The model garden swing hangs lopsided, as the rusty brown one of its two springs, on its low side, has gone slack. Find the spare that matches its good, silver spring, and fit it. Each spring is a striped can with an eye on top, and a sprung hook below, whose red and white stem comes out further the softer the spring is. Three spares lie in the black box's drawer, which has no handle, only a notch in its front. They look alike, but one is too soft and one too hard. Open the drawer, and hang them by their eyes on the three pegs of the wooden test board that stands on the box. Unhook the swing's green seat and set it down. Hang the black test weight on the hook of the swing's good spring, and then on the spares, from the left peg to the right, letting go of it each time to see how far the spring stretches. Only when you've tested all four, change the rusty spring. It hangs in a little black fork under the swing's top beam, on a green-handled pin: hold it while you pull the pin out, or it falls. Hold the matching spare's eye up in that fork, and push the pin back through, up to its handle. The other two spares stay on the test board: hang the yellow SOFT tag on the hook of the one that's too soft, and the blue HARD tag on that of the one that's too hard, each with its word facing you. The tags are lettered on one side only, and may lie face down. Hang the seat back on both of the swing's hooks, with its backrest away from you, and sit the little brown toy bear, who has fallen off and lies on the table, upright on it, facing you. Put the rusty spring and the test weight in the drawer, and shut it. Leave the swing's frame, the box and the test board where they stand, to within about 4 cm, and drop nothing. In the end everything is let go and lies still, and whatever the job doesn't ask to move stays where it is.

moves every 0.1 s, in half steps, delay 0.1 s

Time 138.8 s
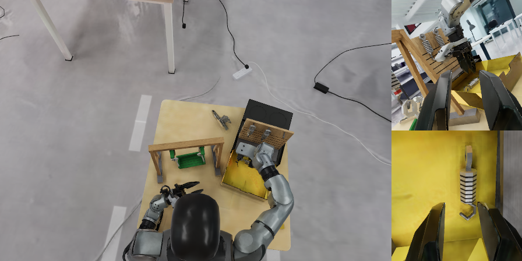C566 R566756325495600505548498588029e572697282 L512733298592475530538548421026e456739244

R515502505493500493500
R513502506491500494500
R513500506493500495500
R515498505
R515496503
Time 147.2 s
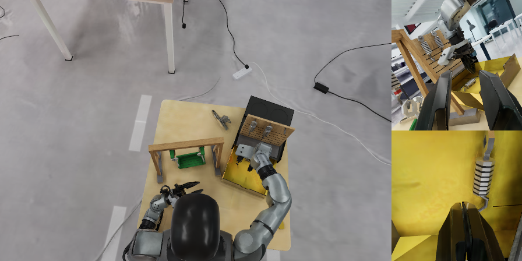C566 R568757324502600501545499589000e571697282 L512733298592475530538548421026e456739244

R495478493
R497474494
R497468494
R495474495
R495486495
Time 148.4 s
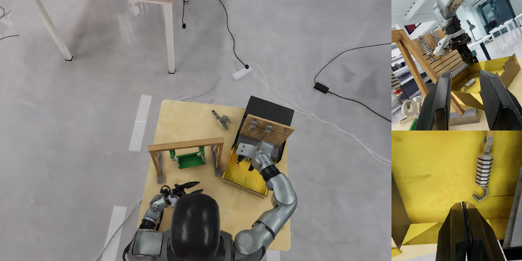C566 R568750322501600500545499589000e574693281 L512733298592475530538548421026e456739244

R486516478501494506500
R486516478501494506500
R484516479501496508500
R486516478501496508500
R486516478503496507500
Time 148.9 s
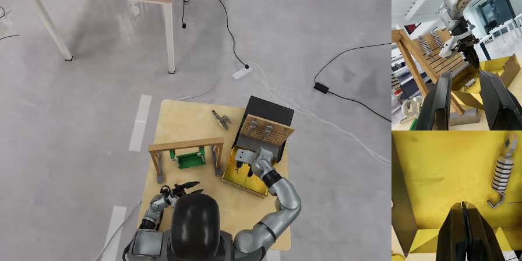C566 R566754317497600500542501591000e577694277 L512733298592475530538548421026e456739244

R486512482503496506500
R485514483501496506500
R486516480501494506500
R485518476501494508500
R488512482503496506500
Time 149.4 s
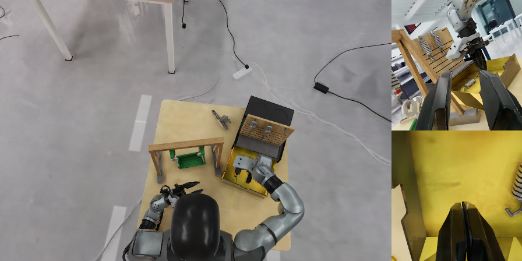C566 R564757312494600501539502592000e579696274 L512733298592475530538548421026e456739244

R485510483503496506500
R486512478
R485514474501498504500
R488510480
R488508480
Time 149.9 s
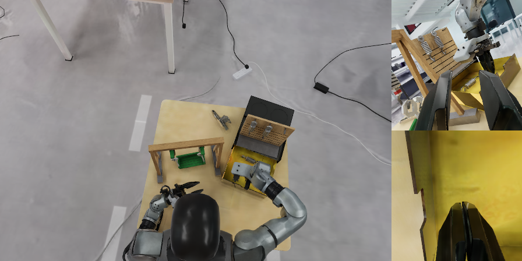C566 R561760307491600502537502593000e581697271 L512733298592475530538548421026e456739244

R487510476
R489508476
R490504478
R490502478
R489502476
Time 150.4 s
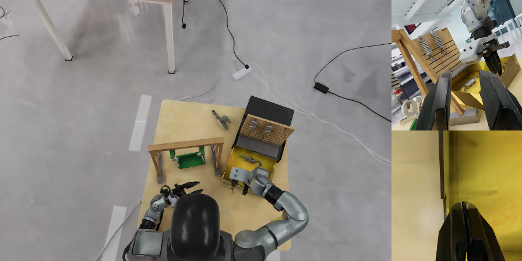C566 R559762302491600502537501593000e582698269 L512733298592475530538548421026e456739244

R489502476
R489502474
R489502472
R491500475
R492500477
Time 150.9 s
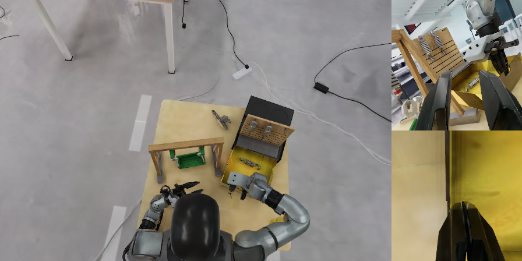C566 R557762298491600503537501593000e583698267 L512733298592475530538548421026e456739244

R495496487
R499492494
R503486506
R505480513
R507484513
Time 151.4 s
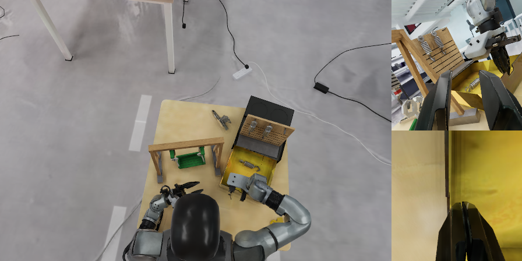C566 R557760297490600503537501593000e584697267 L512733298592475530538548421026e456739244

R510484510
R509482515
R509480517
R508484513
R510488510
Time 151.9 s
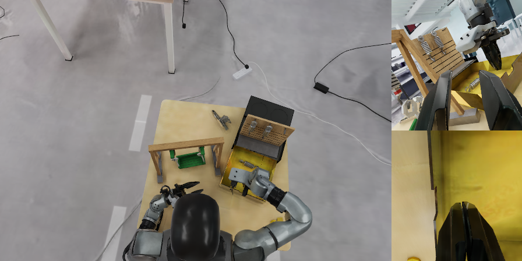C566 R557755300490599502537502593000e583694268 L512733298592475530538548421026e456739244

R507494507
R505498503
hold
hold
hold
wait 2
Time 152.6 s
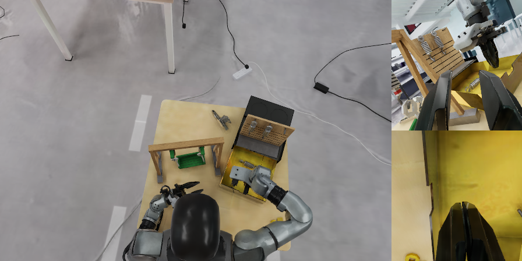C566 R558754301490599502537502593000e583693268 L512733298592475530538548421026e456739244

hold
hold
R506502511502500500532
R508504523504502499532
R508504521504502499522
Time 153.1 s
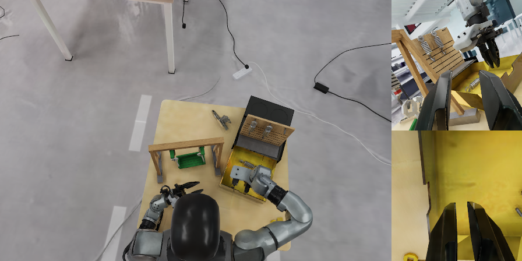C566 R559754303490600503537501593018e583693268 L512733298592475530538548421026e456739244

R504504522502502500505
R505504526504502497500
R508506531506504497500
R510506533506504497500
R510504533504502497500
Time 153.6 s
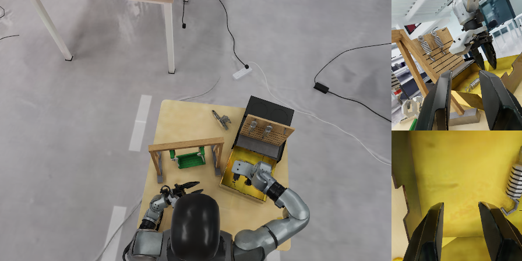C566 R561755308492600506540498592032e582695271 L512733298592475530538548421026e456739244

R508504531504502497500
R507504527504502497500
R507504525504502497500
R506502523504502497500
R504502522
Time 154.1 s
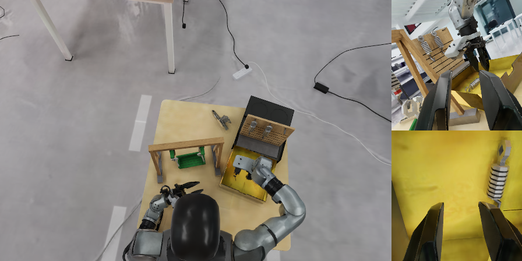C566 R563756314494599508543495590032e580696273 L512733298592475530538548421026e456739244

R504502520504502497500
R504502520
R501502518
R501500516504500497500
R501500514
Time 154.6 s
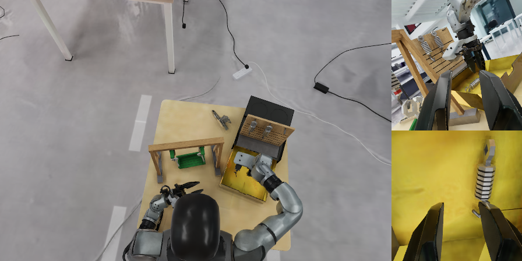C566 R565757318496599510544493589032e578697275 L512733298592475530538548421026e456739244

R501500514
R501500514
R498500513502500500500
R498500513
R498498513
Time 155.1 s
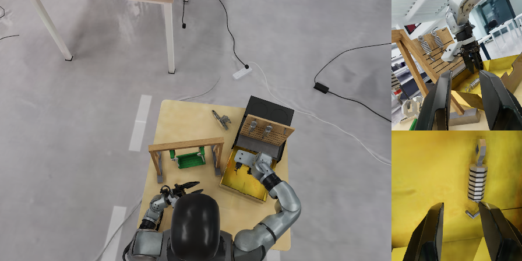C566 R566757320497599511545491589032e577697276 L512733298592475530538548421026e456739244

R498498513504500499500
R498500511
R498500511
R498500513
R498500513502500500500
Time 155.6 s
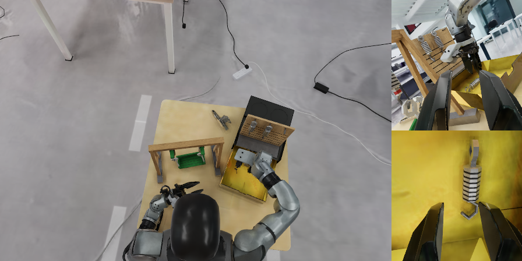C566 R566758322498599512546490588032e577697277 L512733298592475530538548421026e456739244

R498498513
R498498511
R498498509
R497498505
R495498505
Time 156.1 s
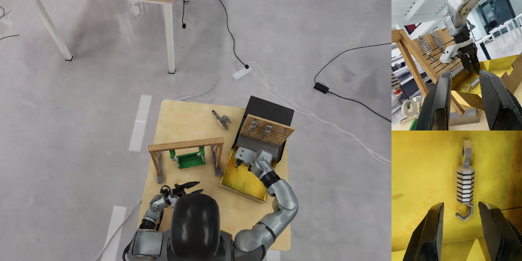C566 R567758323498599512547490588032e576698278 L512733298592475530538548421026e456739244

R495498505
R495498505
R494498503
R494498503
R494498503
R494496503
R494498503
R494498503
R494498503
R494498503
R494498503
R494498503
R494498503
R494496503
R494498503
R496498503
R496498503
R496498503
R497504505502498500500
R495508507
R496518511
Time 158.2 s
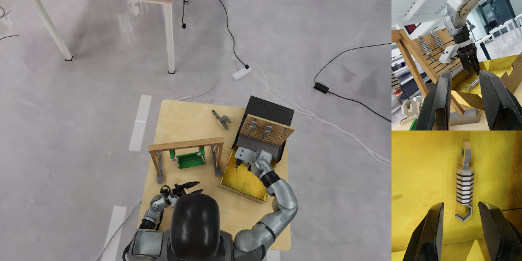C566 R566758324498599513546490588032e575698278 L512733298592475530538548421026e456739244

R498526513
R500530512
R500528510
R501522508
R501518504
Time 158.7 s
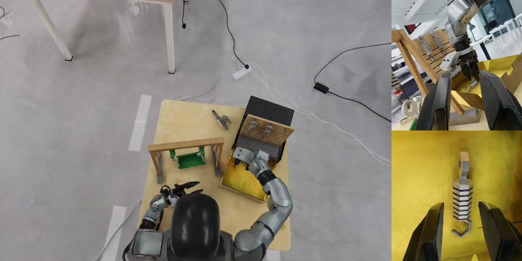C566 R566764326498599513546489588032e573701280 L512733298592475530538548421026e456739244

R502514502
R500512502
R498508502
R498506500
R498504500
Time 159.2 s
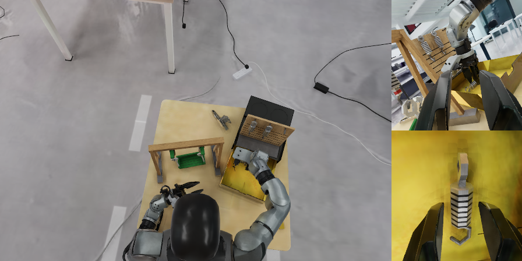C566 R566766326498599513546489588032e572703280 L512733298592475530538548421026e456739244

R498504500
R500502500502500500468
R498502500502498500468
R498502500500500500480
R498502500500500500480
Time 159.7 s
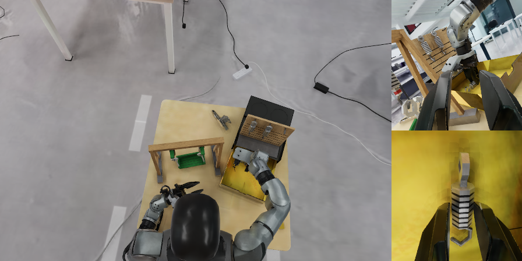C566 R566766326498599514546488588020e572703280 L512733298592475530538548421026e456739244

R498502500500500500480
R496498499
R498494498
R498484500
R498474500
R498466502
R494464501
